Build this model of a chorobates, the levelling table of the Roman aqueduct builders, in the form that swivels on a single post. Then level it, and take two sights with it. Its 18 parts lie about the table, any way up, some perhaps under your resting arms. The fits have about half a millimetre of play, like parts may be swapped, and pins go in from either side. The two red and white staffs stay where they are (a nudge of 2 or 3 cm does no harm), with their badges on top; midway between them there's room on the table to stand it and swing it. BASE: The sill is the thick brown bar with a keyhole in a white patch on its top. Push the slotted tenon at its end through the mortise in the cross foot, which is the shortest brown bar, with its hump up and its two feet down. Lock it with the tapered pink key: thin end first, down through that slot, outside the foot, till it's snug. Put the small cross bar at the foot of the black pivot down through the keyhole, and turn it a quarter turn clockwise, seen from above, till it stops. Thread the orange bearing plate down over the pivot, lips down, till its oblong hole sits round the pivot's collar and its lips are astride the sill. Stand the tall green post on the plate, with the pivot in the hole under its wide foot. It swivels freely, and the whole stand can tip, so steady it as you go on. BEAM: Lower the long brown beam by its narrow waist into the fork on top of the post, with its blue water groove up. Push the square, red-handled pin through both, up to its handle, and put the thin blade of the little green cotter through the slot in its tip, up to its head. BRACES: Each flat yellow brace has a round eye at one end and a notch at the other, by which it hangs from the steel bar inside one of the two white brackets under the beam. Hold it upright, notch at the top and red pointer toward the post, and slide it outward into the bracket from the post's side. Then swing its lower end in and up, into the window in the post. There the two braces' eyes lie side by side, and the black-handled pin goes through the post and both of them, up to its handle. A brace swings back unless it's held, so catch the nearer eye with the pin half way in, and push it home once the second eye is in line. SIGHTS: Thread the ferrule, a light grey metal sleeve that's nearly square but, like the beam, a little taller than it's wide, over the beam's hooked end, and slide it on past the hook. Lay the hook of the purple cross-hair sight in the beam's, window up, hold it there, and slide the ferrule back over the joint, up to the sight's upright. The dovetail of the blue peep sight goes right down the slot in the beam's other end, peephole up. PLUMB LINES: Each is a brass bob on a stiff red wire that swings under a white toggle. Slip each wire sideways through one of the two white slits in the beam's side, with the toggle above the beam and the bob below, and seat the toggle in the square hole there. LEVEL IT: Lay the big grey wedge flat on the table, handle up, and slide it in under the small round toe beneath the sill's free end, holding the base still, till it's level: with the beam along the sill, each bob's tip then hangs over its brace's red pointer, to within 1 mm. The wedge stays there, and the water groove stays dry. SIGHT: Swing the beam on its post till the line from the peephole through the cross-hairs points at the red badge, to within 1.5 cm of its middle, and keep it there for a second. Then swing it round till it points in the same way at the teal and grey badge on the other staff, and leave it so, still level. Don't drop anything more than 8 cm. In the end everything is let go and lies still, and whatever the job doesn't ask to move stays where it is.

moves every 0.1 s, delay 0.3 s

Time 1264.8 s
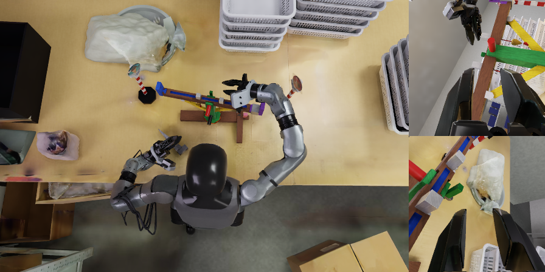C578 R519762358418548530485431570026e573743300 L480789318577460551536592517025e432784259

L478494483503489503500e504485477
L482494484503490503500e504485480
L485494485503492503500e504485482
L488494486502493504500e504486485
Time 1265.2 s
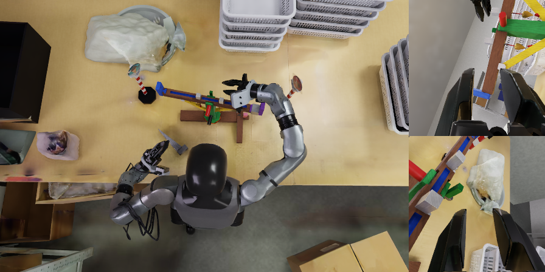C578 R519762358418548530485431570026e573743300 L469788313565459565532591525025e434780249

L490495487501495504500e504487487
L494495489501496503500e503489490
L497496491e502492493
L500497493501500501500e501494496
